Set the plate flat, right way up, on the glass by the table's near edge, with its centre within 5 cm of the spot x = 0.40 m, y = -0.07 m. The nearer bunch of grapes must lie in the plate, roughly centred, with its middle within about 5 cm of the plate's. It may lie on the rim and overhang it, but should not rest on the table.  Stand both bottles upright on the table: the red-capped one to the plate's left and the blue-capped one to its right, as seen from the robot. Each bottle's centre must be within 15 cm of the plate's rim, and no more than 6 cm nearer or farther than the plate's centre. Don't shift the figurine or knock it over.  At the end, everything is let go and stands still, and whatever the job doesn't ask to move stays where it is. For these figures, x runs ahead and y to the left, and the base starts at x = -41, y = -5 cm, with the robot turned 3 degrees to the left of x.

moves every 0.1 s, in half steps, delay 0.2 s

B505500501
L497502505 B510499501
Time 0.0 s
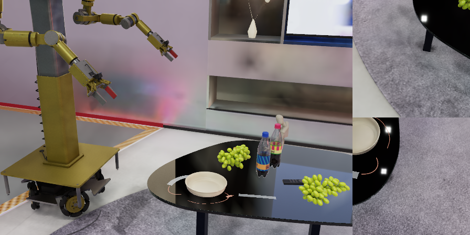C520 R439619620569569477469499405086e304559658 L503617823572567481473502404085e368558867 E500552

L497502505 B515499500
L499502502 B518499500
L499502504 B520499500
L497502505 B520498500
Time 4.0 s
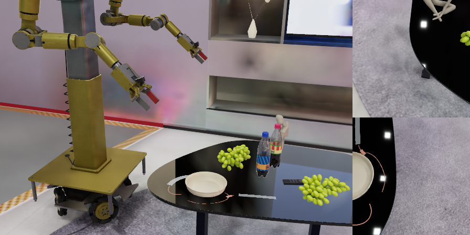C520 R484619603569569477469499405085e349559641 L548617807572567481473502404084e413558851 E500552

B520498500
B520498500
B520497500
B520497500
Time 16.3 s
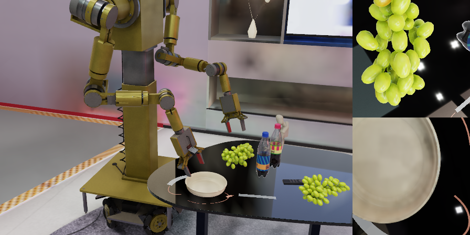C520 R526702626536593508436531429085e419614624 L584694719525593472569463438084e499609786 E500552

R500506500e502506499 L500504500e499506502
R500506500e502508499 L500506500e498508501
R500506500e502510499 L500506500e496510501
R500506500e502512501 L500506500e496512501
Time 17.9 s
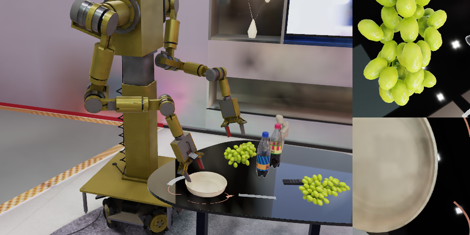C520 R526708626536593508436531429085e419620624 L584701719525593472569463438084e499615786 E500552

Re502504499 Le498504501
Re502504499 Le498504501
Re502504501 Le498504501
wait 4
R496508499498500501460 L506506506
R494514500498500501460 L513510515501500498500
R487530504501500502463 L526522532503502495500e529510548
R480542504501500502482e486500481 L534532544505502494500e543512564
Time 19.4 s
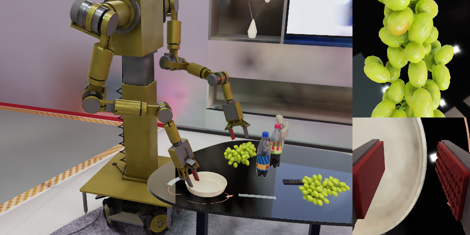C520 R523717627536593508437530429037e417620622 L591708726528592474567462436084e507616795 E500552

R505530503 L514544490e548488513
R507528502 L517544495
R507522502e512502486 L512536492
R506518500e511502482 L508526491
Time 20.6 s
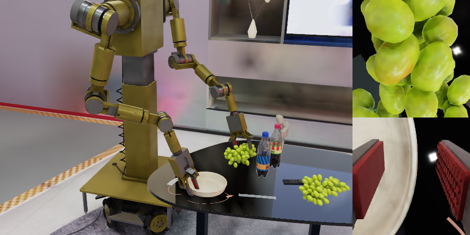C520 R523728628535593508436530429037e420620620 L596723723528592474567462436084e520611794 E500552

R500500500500500500493 L500500500500500500460
R500502500500500500495 L500500500500500500460
R499500498500500500495 L500500500500500500460
R500500500500500500495 L500500500500500500460
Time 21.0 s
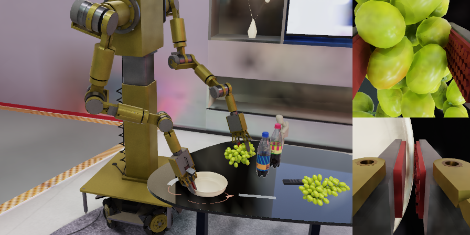C520 R524727628535593508436530429006e420620620 L596723724528592474567462436044e520611794 E500552

R500488500 L500490500
R500476500 L500480500
R502472501 L501454498
R502472499 L500432500
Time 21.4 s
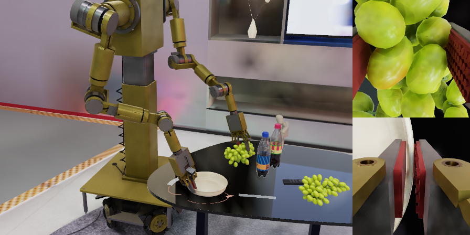C520 R524726628535593508436530429006e420620620 L596721724528593475567462436044e519612795 E500552

R500484500 L499426498e505508536
R500496500 L499428498e512504534
L502448501
L501468498
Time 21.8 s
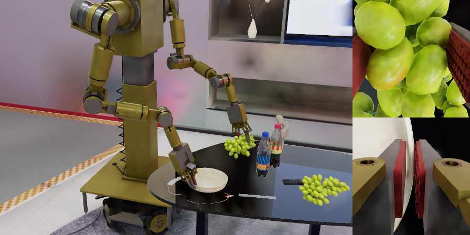C520 R524722628535593508436530429006e419620620 L596710723528593474567462436044e518613799 E500552

Re498500488 L500486500
Re500500487 L502496499
hold
hold
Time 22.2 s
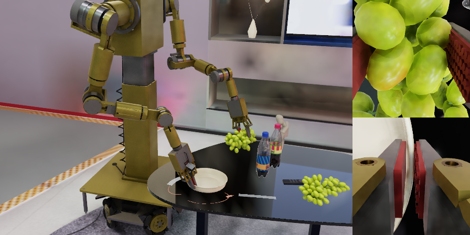C520 R523722628535593508436530429006e419620620 L596702724528593474567462436044e519613801 E500552

hold
R497500511500498500495 L493500496500502500490
R496500522500494500495 L487500491500504500490
R491500547502488499495 L472500483502510499490
R487500567500482500495 L461500476504516499490
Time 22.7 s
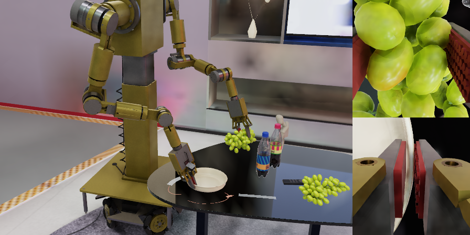C520 R523722630535593508437530428006e419620620 L595702723528592474566462435044e519613801 E500552

R483502589500476500495 L446500466504522499490e499504509
R481500602500472500495 L435498459501524498490e499504509
R481500602500472500495 L431500458503526497490
R481500602502474499495 L426500456504528499490
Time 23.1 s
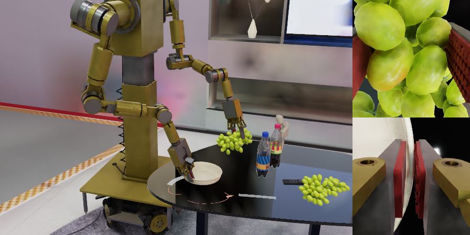C520 R521721645534593513449530420006e418620622 L586701717525593473557463426044e517614801 E500552

R485506580500480500495 L428500457504526499490
R489512560501484502495e516504497 L430498456504526499490
R493520533501492502495e519504486 L441498464504522499490
R499528509 L453498470502518499490
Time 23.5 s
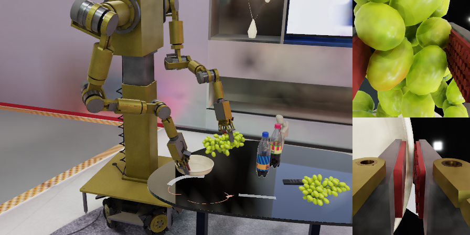C520 R517722664531593519464530412006e419621626 L571702709521593471540465416044e515615801 E500552

R498526501 L469500480502512499490
R500518500 L481500487502506499490
R500508500 L491500492
Re501502489
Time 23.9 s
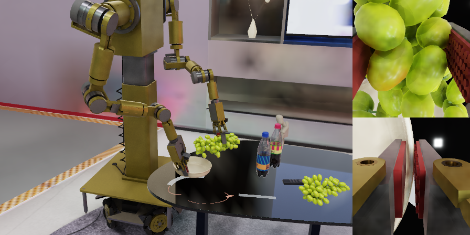C520 R516727667530593520466530411006e422621624 L562701703518594470530466411044e514615798 E500552

Re501502489
hold
hold
hold
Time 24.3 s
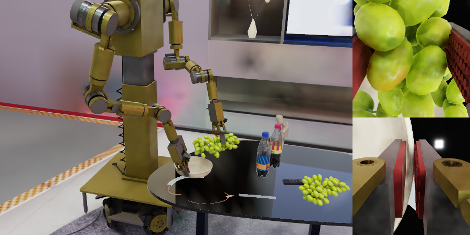C520 R517727667530593520465531411006e422621624 L561701702518594470530466411044e514615798 E500552

R500500500500500500540
R500500500500498500540
R500500500500498500540
R499500498500500500540
R495488497500500500538 L490502495500504500490
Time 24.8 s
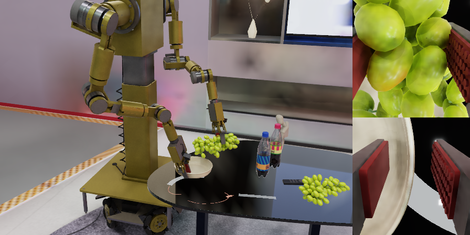C520 R517727667530593520466530411030e422621623 L561701702518594470530466411044e514615798 E500552

R492476494500500500528 L480502489500508500490
R486448481499498496513e466498471 L456502474502516499490
R480426470498496492500e451494463 L436502461503524497490e472502469
R484422448493492485500 L420500449505530496490e464502459
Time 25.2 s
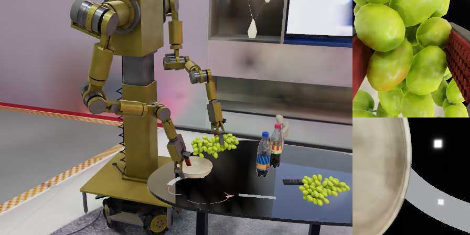C520 R516723665530593520466530411081e420621622 L558701701517594470525467409044e513615797 E500552

R492422431489490478500 L408502444506532498490
R492432431487490477500 L419508447504530499490
R492440440488490481500 L430516456504526499490
R494460458492492488500 L459534475502514499490e468498470
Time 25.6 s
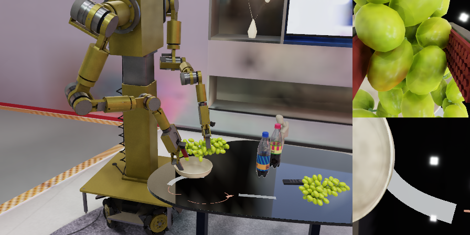C520 R514706653541590516474528408082e408618612 L541702690512595470504470405044e508615789 E500552

R496478474495496491500 L482550489500506500490e468500478
R498490488 L489550499
L498538501
L500528500
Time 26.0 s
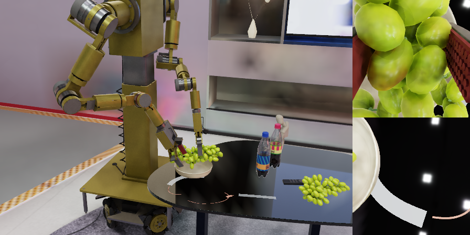C520 R513699646548587513481525405082e400615606 L534709685510595470494471405044e504614784 E500552

Re506500486 L500522500
Re506500486 L500512500
L501504502
hold
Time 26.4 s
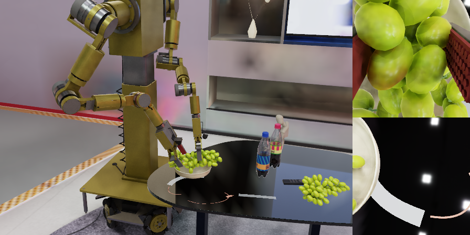C520 R512699645548587513481525405082e399615605 L533715685509595470493471405044e504614783 E500552

Le492500494
L500500500500500500539
L500500500500500500539e501500498
L500500500500500500537
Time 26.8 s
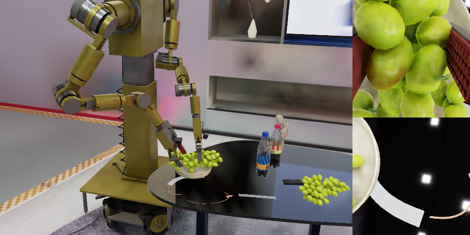C520 R512699645548587513481525405082e400615605 L533715685510595470493471405045e503614782 E500552

L502500499500500500518
R509498503 L500486506
R517494507499498498500e517506493 L497470509
R540482513496496493500e529510499 L499440517
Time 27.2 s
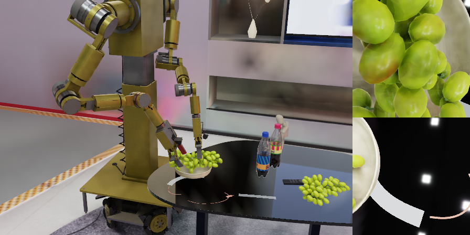C520 R513698645549586513481525405082e400615605 L533715685510595470493471405082e503614783 E500552

R558474518495494489500 L502414527499502498500
R579466526494494487500 L531418526498504488500e485512527
R591462531491494486500 L560428525500506481500e494508521
R596458533493492483500 L584442522501508475500
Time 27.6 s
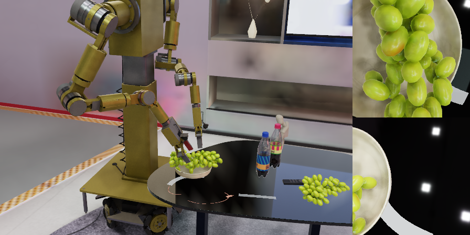C520 R523694648553584512485524404082e407617605 L535701689512595470492471405082e502616788 E500552

R595460531493492483500 L604452518499510469500
R595460529491494484500e557512543 L609456521499512469500
R594458534493494483500e556508546 L611456520499512469500e518502526
R594458534493492485500 L611456522499510469500e509502522
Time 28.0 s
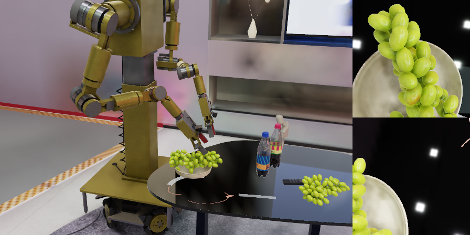C520 R542686655562578510493518402082e420620611 L553689694528591469480474406082e505617793 E500552

R595458531491492484500 L607456522499510471500
R597456531493494483500e563498535 L608456523501510468500
R593458532493494483500 L611454522501510468500e520498530
R595458531491492484500 L609456521501512468500e515500527
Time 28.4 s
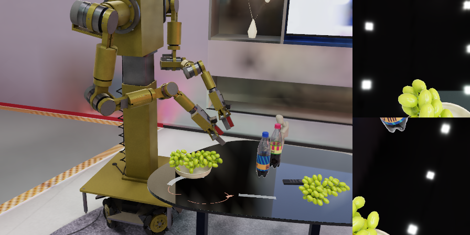C520 R560678660569572509500513401082e431621618 L573680698543584466468478408082e509617799 E500552

R595460531491492484500 L607456522499510469500
R595456531493494483500 L608456525499510469500
R593458532493494485500 L610454525499510469500
R582462527492494488500e570478504 L601460521502510472500e519494521
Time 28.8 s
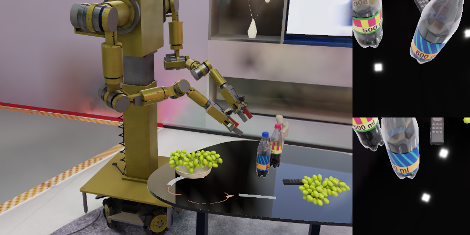C520 R582669668578562509507506400082e447619624 L599668702560569460455488412082e515616806 E500552

R568468523492494488500e561478496 L592464520503508474500e515494514
R546478515495496491500 L563476514499504484500
R528486508499498496500 L539486511501504489500
R514494504 L518492505
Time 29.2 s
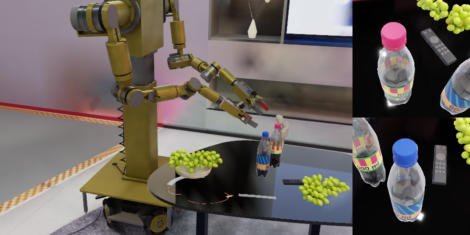C520 R598662673583556509511500401082e459615626 L619660705570556455447498415082e520614811 E500552

R504498501 L505498503
hold
hold
hold
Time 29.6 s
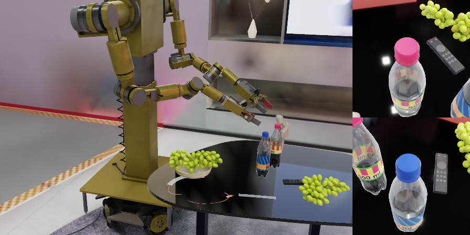C520 R601660674583555510512499401082e462614626 L623659706571554454446500416082e522613813 E500552

R504510501500500500478 L506510498500500500478
R509518503500500500478 L509520495500500500478
R520534504500500500483 L519536492500500500483
R529546506e534484502 L526550488
R528544504498500501506e539480498 L524546489500498500505
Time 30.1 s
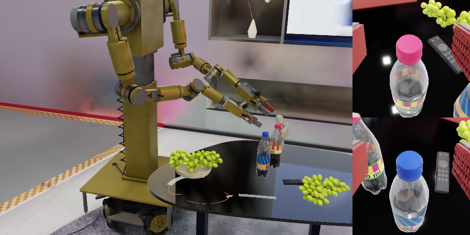C520 R602662675583555510512500401059e463614627 L624661706571554455446500416059e522613812 E500552

R526536503 L521538487
R526532504 L521536485
R526532503 L523534485
R522526504e539476498 L519526488
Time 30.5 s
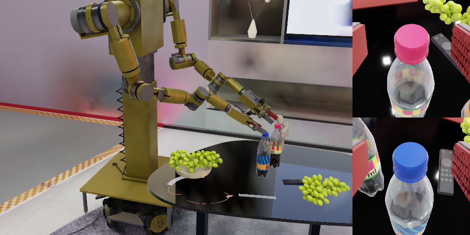C520 R607672676583555510512499401058e470610628 L629670704571553455447500415058e522613806 E500552

R518520503e538476493 L514520491
R511506503 L507510496
hold
hold
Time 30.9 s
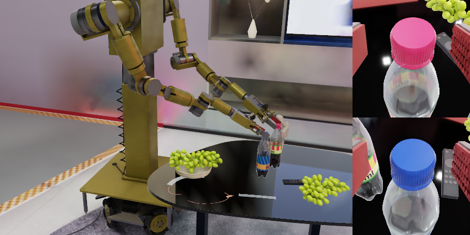C520 R612678676583555509512500401058e477605630 L633676701572554455447500415058e524611800 E500552

hold
R500500500500500500460 L500500500500500500460
R500500500500500500460 L500500500500500500460
R500500500500500500460 L500500500500500500460
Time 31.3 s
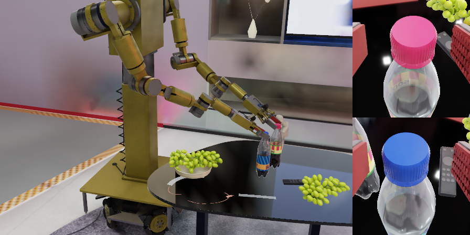C520 R612678676583555509511499401058e478605629 L633677701572554455447500415058e524611799 E500552

R500500500500500500471 L500500500500500500471
R500500500500500500471 L500500500500500500472
R500500500500500500471 L500502500500500500472
R500484500 L500486500
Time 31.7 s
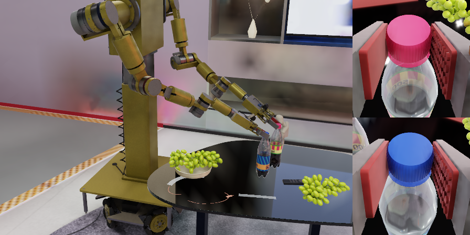C520 R612678676583555509512499401029e478605629 L633677701571554455447500415029e524611799 E500552

R500468500 L500468500
R500462500 L499460498
R500464500 L500462500
R500480500 L502478499
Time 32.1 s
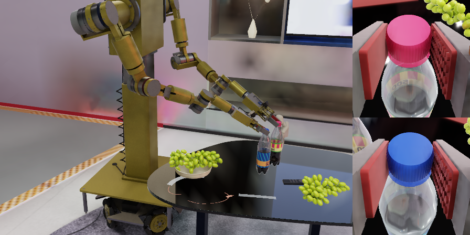C520 R612673677583555510512499401029e477606629 L633673701571554455447500415029e524611801 E500552

R500494500 L502494499
hold
hold
hold
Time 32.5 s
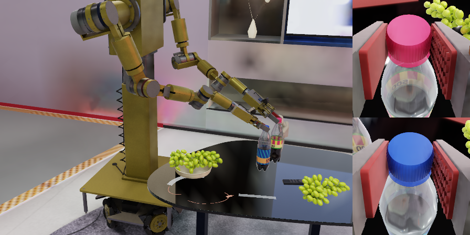C520 R612670677583555510512500401029e476606628 L633669702571554455447499415029e526611802 E500552

hold
R486500496 L486500502
R472500492 L475500506500502500490
R439502479 L446502514500504500490
R413502470500502500490 L423502523500506500490
R390506462 L400506528501506502490
R379506460500502500490e373546468 L387504534501506502490
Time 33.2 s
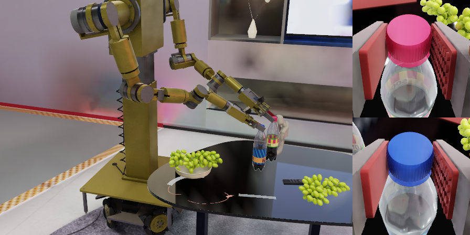C520 R604669673583555510512500401029e467611622 L625668703571553454445500416029e520613808 E500552

R376508456e363538481 L381506534498506501490
R376506456502504501490 L381506534500506500490
R374506457 L381506534501508502490
R375506459500504500490 L383504534501508502490e401506553
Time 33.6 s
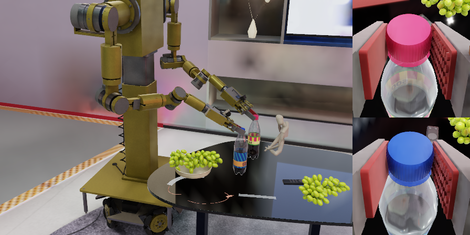C520 R578669665583555508510500401029e441619615 L602668710569553451442500419029e506618821 E500552

R375506459e361492490 L381506536500506500490e391500546
R374506459e358480493 L381506534499504502490
R373506455501504502490 L381508536501506502490
R374506457 L381504534501508502490
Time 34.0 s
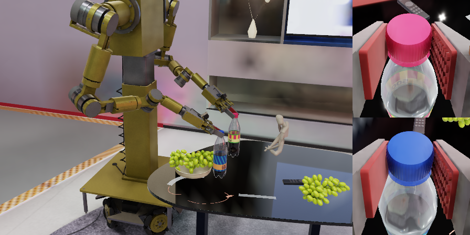C520 R553669656584554507508500400029e415619609 L577668717566553447438500422029e486619833 E500552

R379506460501502502490 L387506534501506502490e398470542
R381506461499502502490 L396508530500506500490e397466533
R410514471 L428520524
R437526479 L455530516
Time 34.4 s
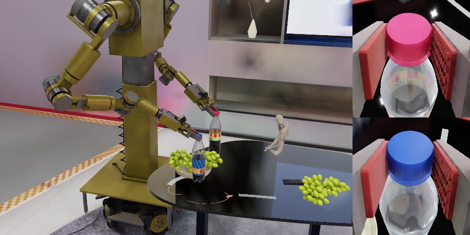C520 R527670647584554505506500400029e390611605 L553669724563553444433500425029e468614842 E500552

R469532488 L480532508
R491536497 L494532502
R500526500 L501524502
R502518499 L501516502
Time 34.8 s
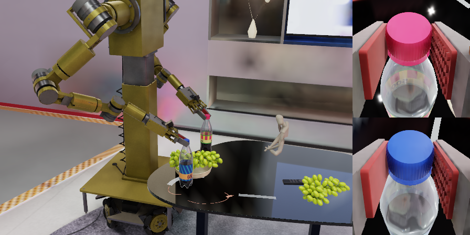C520 R516675644583555504506500400029e380604603 L544675726562554443433500426029e459611845 E500552

R502508499 L500508500
hold
hold
hold
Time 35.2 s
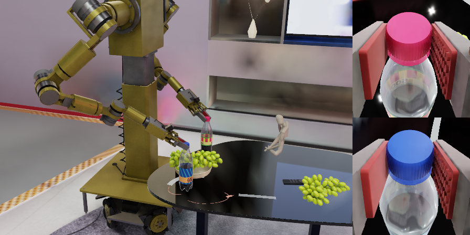C520 R516679643583555504506499400029e380605603 L545677727562554443433500426029e459611844 E500552

R500500500499502498540 L500500500500500500540
R500500500500502500540 L500500500500500500540
R498500501500500500540 L500500500500500500540
R498500501502500499533 L501500502500500500533
R493494498499500498517 L495494506498500499518
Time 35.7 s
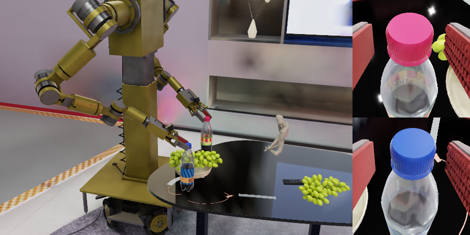C520 R516678643584555504505499400058e380605604 L545677726562554443433500426057e459611844 E500552

R489486499501500496510 L492486507497502497510
R477470501501500489500 L484472515496500493500
R468456497500500485500 L475456522491500490500
R461454497500500485500 L470454526491500490500
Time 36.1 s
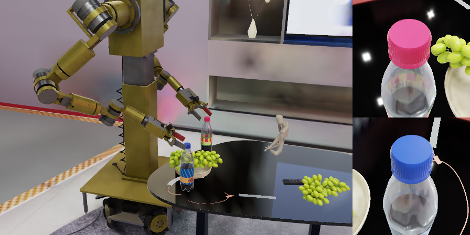C520 R515675643585552504505500400081e378603603 L544674727563551442433500426081e457610846 E500552

R462454499500500485500 L473454527492500488500
R471468502499498490500 L481468518493502492500
R482482503 L486482510496502495500
R492492500 L493492504
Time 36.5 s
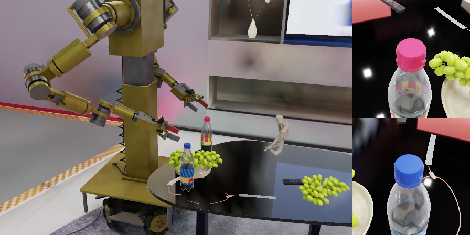C520 R508665643591542504504500400081e374597597 L539665732567542439433499426081e454604853 E500552

Re507500488
Re509502489
hold
hold
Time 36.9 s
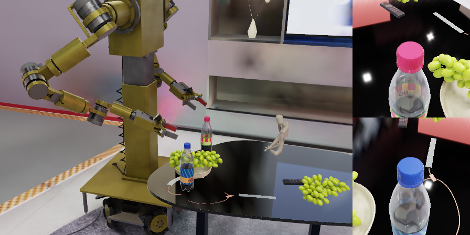C520 R506663643591541504505499400081e373596594 L538663733568540438433500426081e455603856 E500552

hold
hold
hold
hold
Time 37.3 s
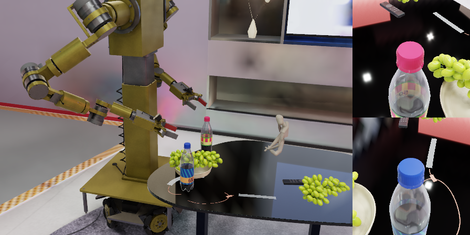C520 R506663643591541504505500400081e374596594 L538663733568540438433500426081e455603856 E500552

hold
hold
hold
hold
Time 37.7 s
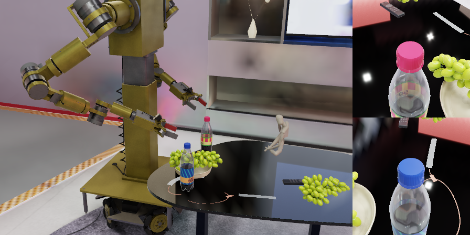C520 R506663643591541504505500400081e374596594 L538663733568540438433500426081e455603856 E500552

hold
hold
hold
hold
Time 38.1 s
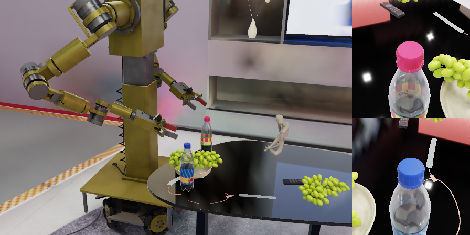C520 R506663643591541504505500400081e374596594 L538663733568540438433500426081e455603856 E500552

done
